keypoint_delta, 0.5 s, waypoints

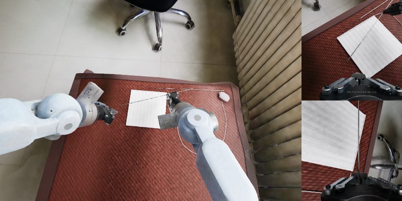R 69 740 358, -18 71 68, -17 -70 69, 2. L -133 696 263, 28 89 35, 76 1 -65, 0. Camera 801, 0 91 41, 100 0 0

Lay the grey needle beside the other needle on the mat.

R583514551549505500558512496 L521515510504490523502490520
